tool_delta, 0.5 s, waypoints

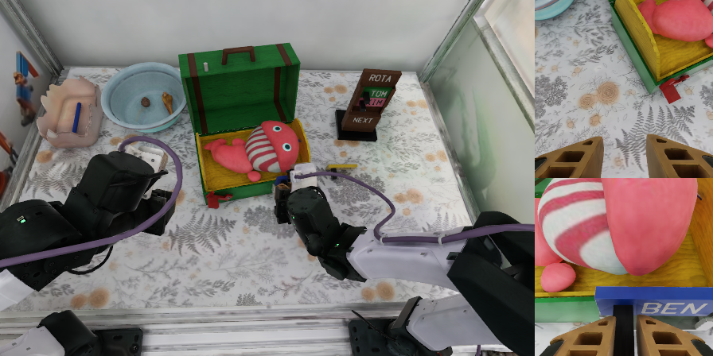R 77 626 317, -27 49 83, 96 12 24, 12. L -172 521 240, 14 77 62, 98 0 -21, 27. Camera 702, 5 88 48, 100 -6 0

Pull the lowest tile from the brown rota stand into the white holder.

R502506501496503497497 L500500500500500500501
